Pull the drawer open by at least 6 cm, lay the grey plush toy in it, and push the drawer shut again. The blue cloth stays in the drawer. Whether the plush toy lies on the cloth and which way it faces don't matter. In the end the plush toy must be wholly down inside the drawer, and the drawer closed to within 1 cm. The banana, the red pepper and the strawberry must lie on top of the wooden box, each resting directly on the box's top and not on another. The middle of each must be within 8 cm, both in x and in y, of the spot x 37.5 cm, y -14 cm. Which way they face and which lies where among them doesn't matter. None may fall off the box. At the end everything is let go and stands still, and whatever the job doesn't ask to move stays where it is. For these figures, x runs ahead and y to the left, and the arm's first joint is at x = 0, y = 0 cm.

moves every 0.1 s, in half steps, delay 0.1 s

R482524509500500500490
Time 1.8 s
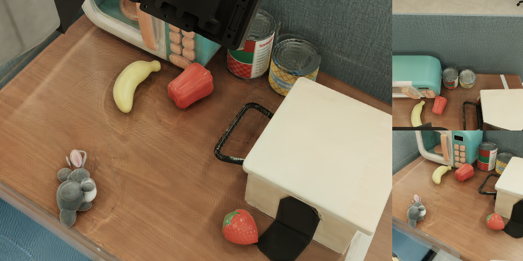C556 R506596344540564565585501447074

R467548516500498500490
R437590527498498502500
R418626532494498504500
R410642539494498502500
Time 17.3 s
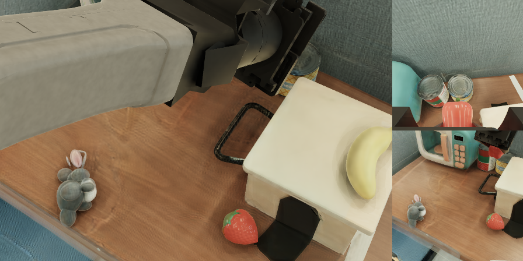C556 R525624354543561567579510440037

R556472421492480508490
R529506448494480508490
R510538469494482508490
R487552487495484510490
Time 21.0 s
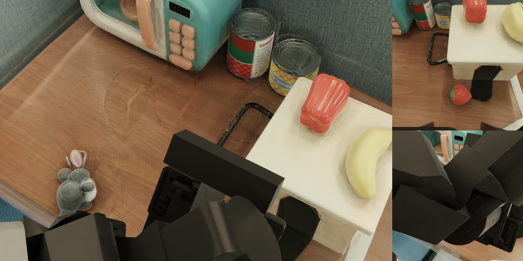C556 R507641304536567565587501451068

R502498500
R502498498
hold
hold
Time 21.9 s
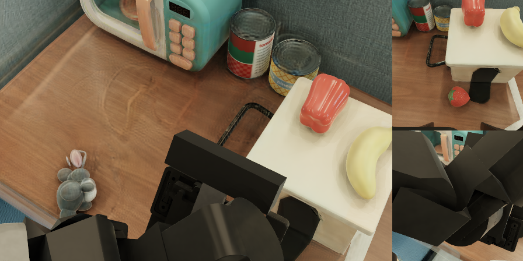C556 R509641305537565566588500452068

R566518569503494488500
R547528550502498492500
R530534535500502496500
R517530519498504500500
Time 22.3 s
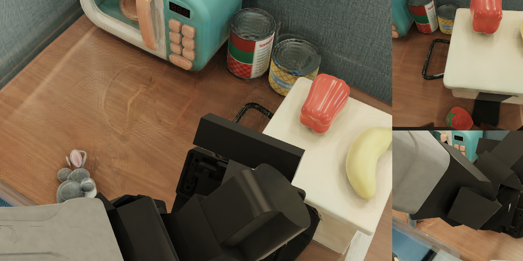C556 R514648314532566568591500458068

R506530510
R504520504
R504512504
R504506504
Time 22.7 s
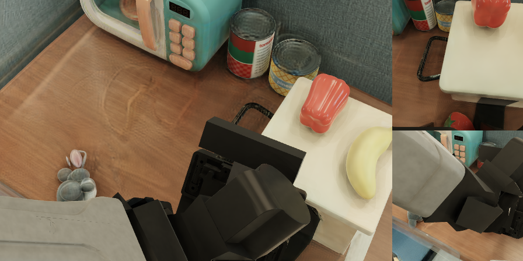C556 R515651315532566568590501457068

R504504504
R502506502
R500508500
R500506500
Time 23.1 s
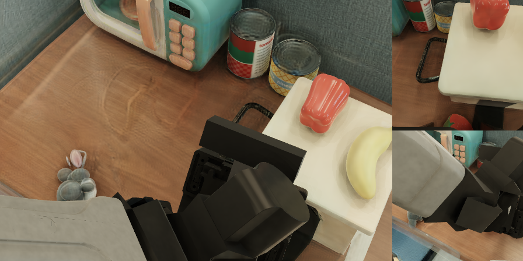C556 R516651316533565568590500457068

hold
hold
hold
hold
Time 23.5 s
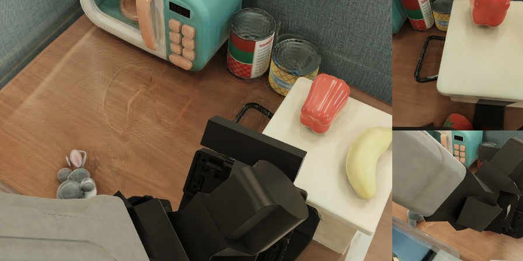C556 R516652315533566567590500456068

R500498500500498502460
R500498500500498502460
R500498500500498500460
R502498500500498500464
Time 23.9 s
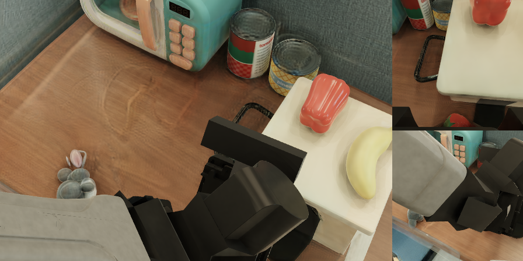C556 R515652315533567567590501456037

R502498500500498500465
R500498500500498500466
R496468494500498500466
R489440487
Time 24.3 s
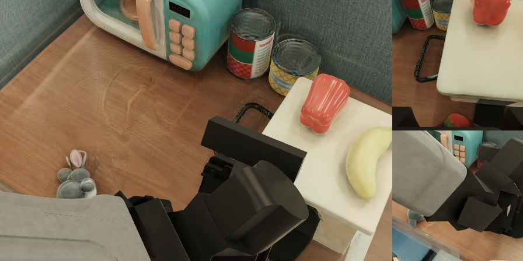C556 R515652315532567567590501456036

R483390477500506500490
R478356465502514500490
R499358484500526504490
R518382503497536512490
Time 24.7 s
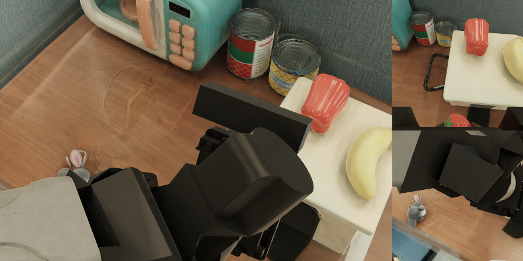C556 R516633314538563568589496454035

R546442532493538518490
R565482551493538518490
R566520547495534514490
R568528541498530506490
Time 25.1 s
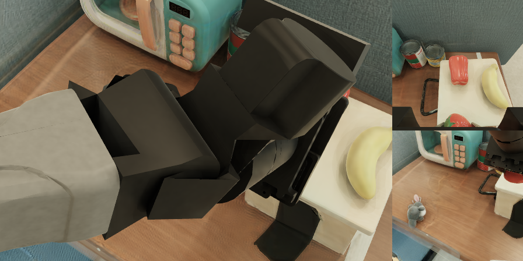C556 R524621320543567561582500443035

R551520525502522498490
R539508518506514492490
R527496511505510490490
R516498507506506492490
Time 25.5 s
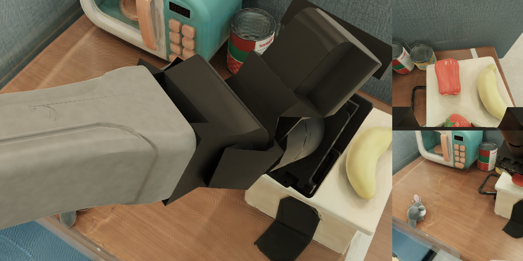C556 R530626324546569556577501436035

R508500506504506496490
R504504504
R502506502
R502506502
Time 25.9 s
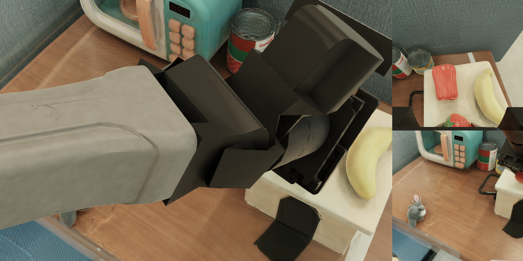C556 R531625325548567556576501435035

R500506502500502500519
R498506500500502500519
R500504500500500500519
hold
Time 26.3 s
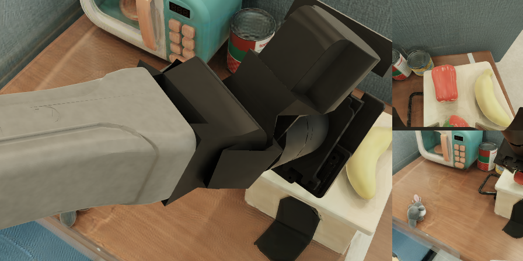C556 R531626325549567556575501434053

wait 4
R491472488
R483446481
R446420495492498502500
R417396516486494501500
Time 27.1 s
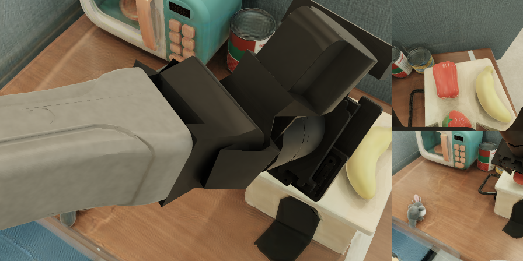C556 R529625324548568555575501434054

R401444553476490503500
R394512573466488510500
R421594562457496514500
R454636548451500515500
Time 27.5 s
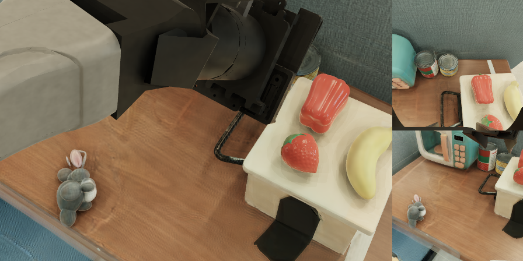C556 R515616337542572555583495444054

R493630528462506506476
R517612523478506499476
R529582521494506494489
R531562524504504492510
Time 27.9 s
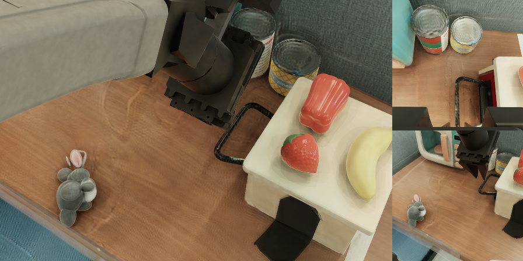C556 R510640341535586537584489447027

R527536523508504492500
R521520521508502494500
R517504517508502494500
R513498511506502496500
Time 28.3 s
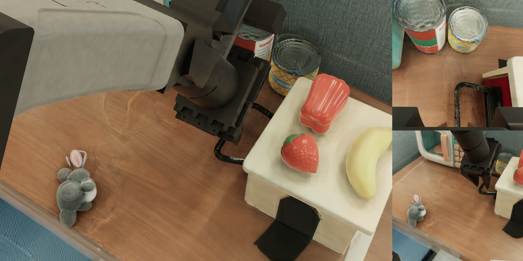C556 R512647344537585537584488447030

R508498506
R506500502
hold
hold
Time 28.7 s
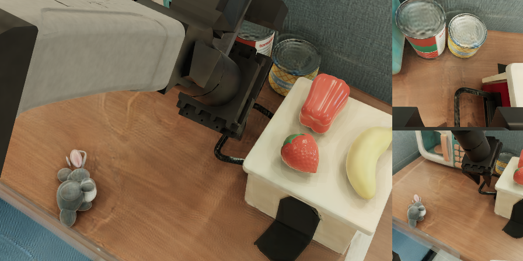C556 R513647345538584539583487446030

hold
hold
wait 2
R500498500500500500471
R500498500500500500471
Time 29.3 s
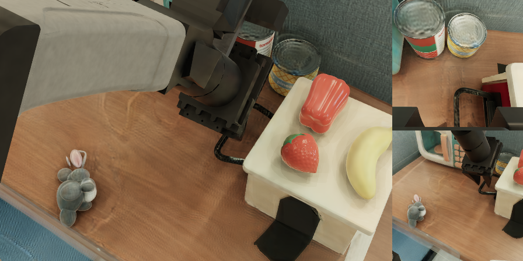C556 R513647345538584539583487446023

R500498500500500500484
R502498498500500500494
R483498511500500500494
R465498522500500500494
R438498537
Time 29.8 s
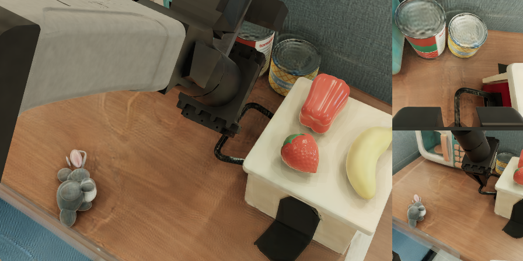C556 R513647345538584539583487446007

R415498552
R403498559
R401498561502502506494
R413496554502506506494
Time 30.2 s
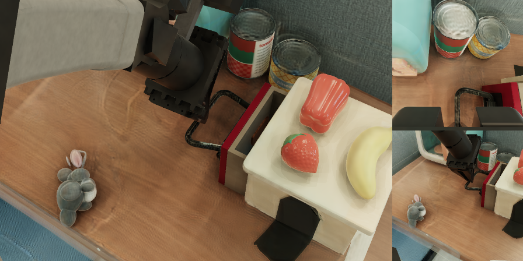C556 R502647352540583538584483448007

R424496548502506508494
R442496537504506508494
R455496528504506506494
R471496519504506506494
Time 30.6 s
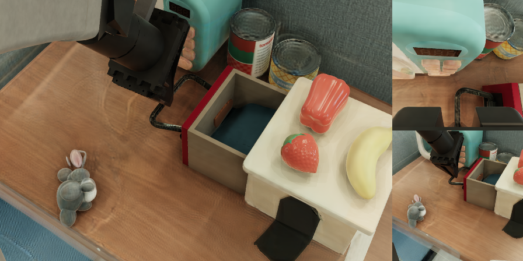C556 R492647358540584538584484448007

R479496515504504506494
R483498513502502506524
R485496511502502506524
R490496506502502506522
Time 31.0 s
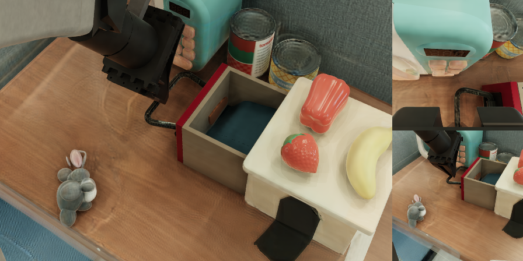C556 R491648359540584537583484446019

R500494502
R500494502
R500494502
R496494502
R496494502
R496494502
R496494502
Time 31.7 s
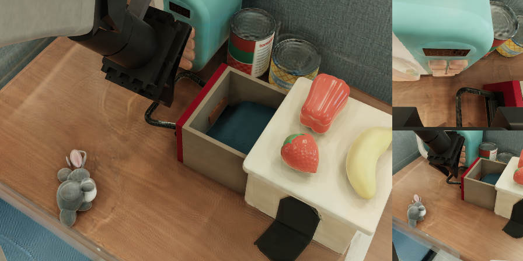C556 R490648359540584537582485445031

R498494502
R500492502
R500492502
R502492500
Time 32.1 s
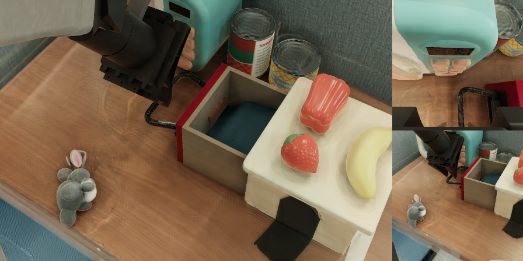C556 R490648359538584538583487446031

R502494502
R502494500
R502494500
R502496500
R502496502
R502496502
R500496502
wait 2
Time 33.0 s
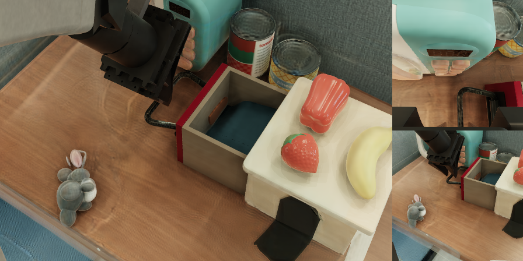C556 R490647359538584538583487446031

R489478485
R476456467
R446448423498490506500
R424456382495482512500
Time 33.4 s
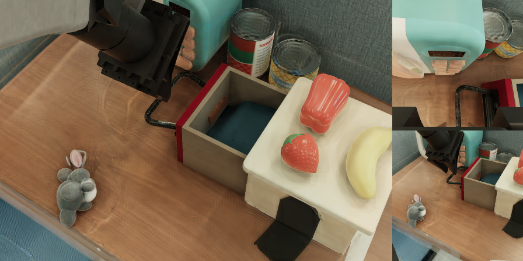C556 R489642358539583540583488446031

R398488343485468521500
R389512329475460527500
R396522339471460525500
R402524353471462523500
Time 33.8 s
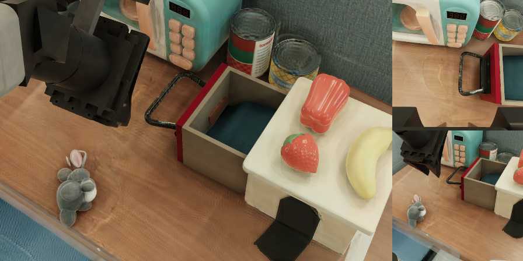C556 R477633338527584547590495457031

R422526382473470519540
R441528401475480513540
R465530434478488509531
R478532453480494505509
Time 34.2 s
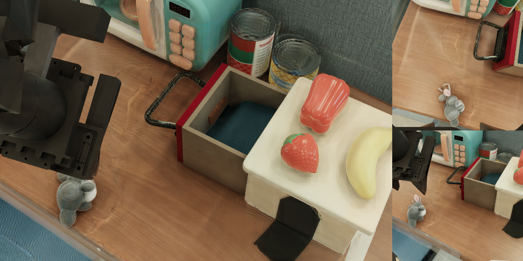C556 R466631324514588546595500470070

R489530471484496505500
R491528476486498503500
R491526480488498503500
R493526482488498503500
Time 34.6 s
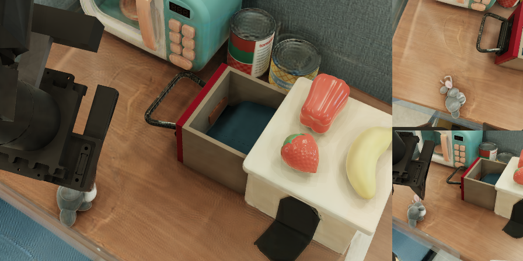C556 R465632321513589543596500472074

R493522484490498503500
R496514490494498500500
R496508496
hold
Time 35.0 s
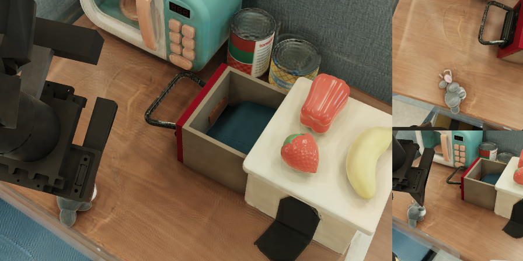C556 R464635319511591540596500473074

hold
hold
hold
R506514534506504500500
R509530566512504499500
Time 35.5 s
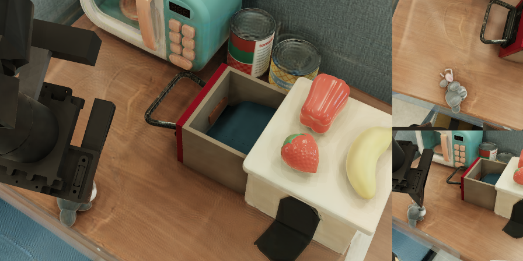C556 R464635319511591539596500473074

R512552572510504499500
R513562567512504499500
R511554552512502499500
R512546539510502499500
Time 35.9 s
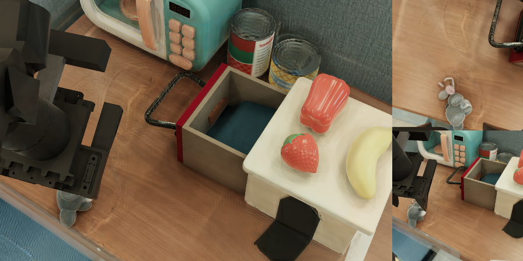C556 R464645324511593536596499473074

R510528532510502499500
R509518528510502499500
R509504524510502499500
R509500520508502500500
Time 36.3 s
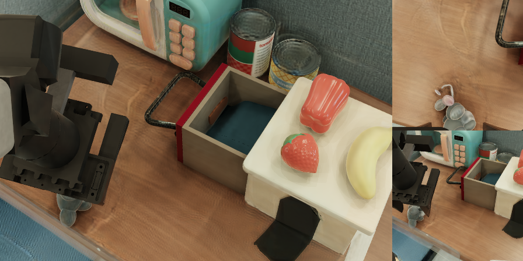C556 R465652326511593536596499472074

R507496516508500500500
R507496514506500500500
R507496512
R507496512
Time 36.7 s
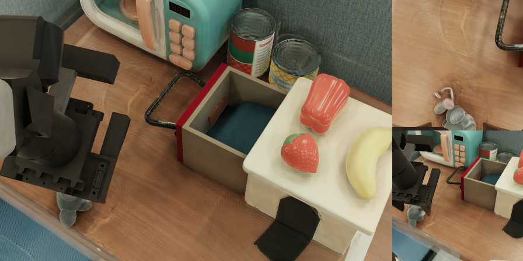C556 R465652327511592537596500471074

R504496510
R502496508
R502498506
hold
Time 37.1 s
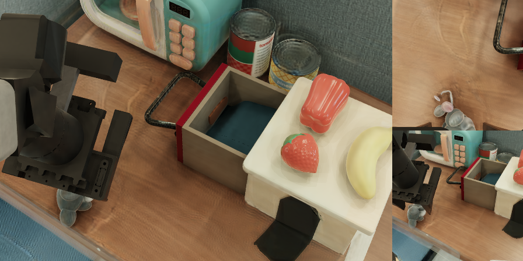C556 R466652328512591539596500471074

hold
hold
R500498500500500500460
R500498500500500500460
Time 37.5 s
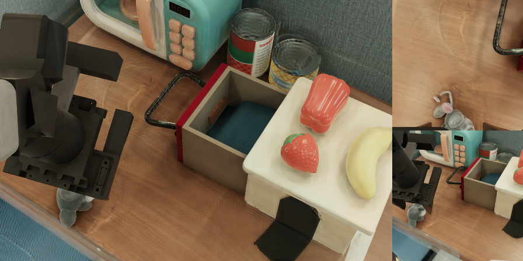C556 R466652328512591539596500471067

R500498500500500500460
R500498500500500500462
R500498500500500500470
R500498500500500500471
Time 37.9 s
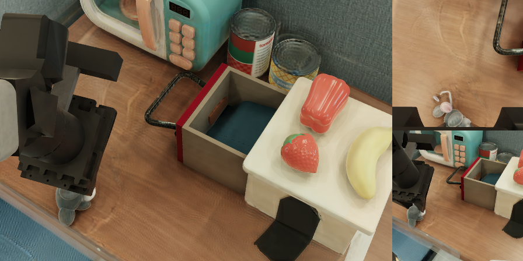C556 R466652328511591539596500472030

R500468500500500500471
R502438502
R528396509502522500490
R553370513502544500490
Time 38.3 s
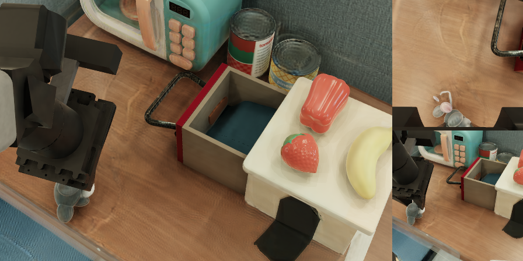C556 R466647329511591539596500471030

R589388514498568500490
R608420507492582500490
R622464500484592503490
R624486498484596505490
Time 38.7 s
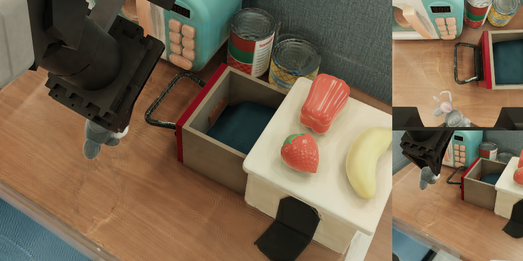C556 R481628337524589539581504442030

R626488506488596503490
R629482516494594500490
R619484520496580498490
R605490517496566498490
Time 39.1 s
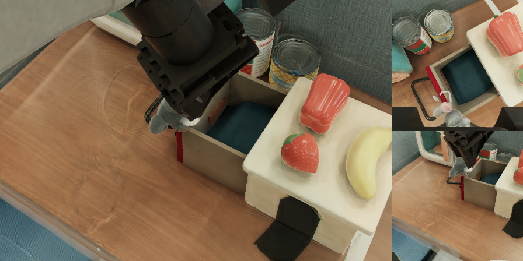C556 R502626340536591520546502411030

R566506505496546500490
R534516494494530500490
R509516490494518500490
R502508492494510500490
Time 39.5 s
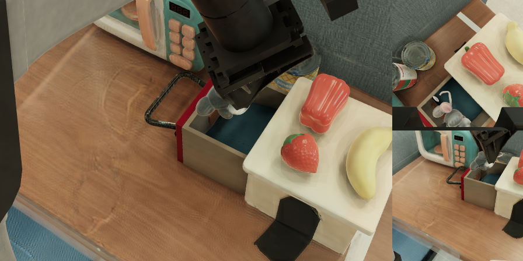C556 R514626343539591512525502403030

R502506492496508498490
R502504492496506498490
R502504492496506498490
R502504492496506498490
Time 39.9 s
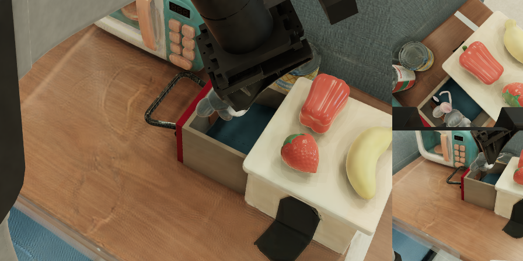C556 R514626343540591511523501403030

R500504494
R500504494
R498504496
R498502498
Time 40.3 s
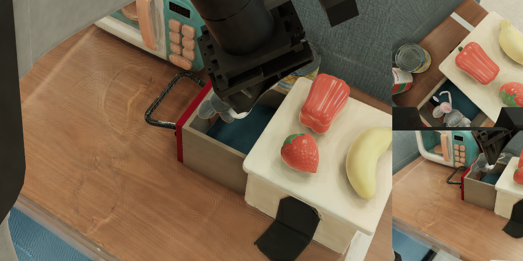C556 R514627342541591509521500402030

hold
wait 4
R498518500
R498538500
R498558500
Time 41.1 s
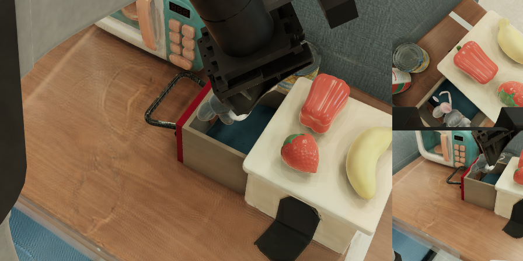C556 R514628342540591507520499402030

R500568502
R506560510
R509550512506500498490
R509532514506482498490
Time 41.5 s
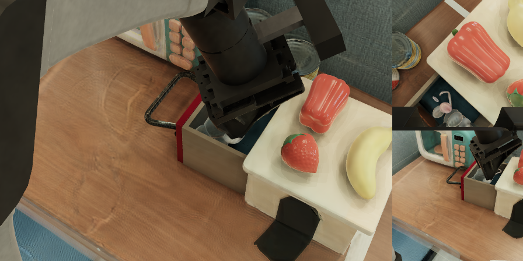C556 R513637340539592505520497402030

R509518516506464498490
R507508520506448498490
R509502520506438500490
R507498516506452500490
